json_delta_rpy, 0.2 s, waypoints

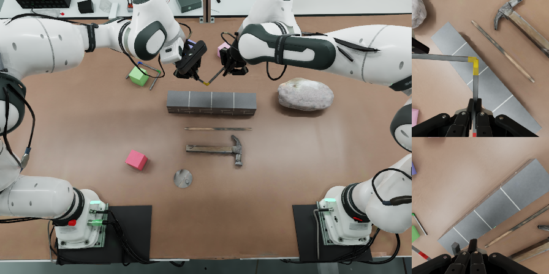R 468 -58 243, -3 33 -94, -69 -69 -22, 0. L 465 60 228, -9 -34 -93, -70 69 -18, 7. Camera -87 20 1037, 35 0 -94, -1 -100 -1

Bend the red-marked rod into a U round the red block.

{"right": {"position": {"x": 3.4, "y": -18.1, "z": 13.8}, "rotation": {"roll": 1.0, "pitch": -0.5, "yaw": -1.0}}, "left": {"position": {"x": -1.6, "y": 1.7, "z": -2.9}, "rotation": {"roll": 3.4, "pitch": 5.5, "yaw": 17.9}, "grip": 0.00}}
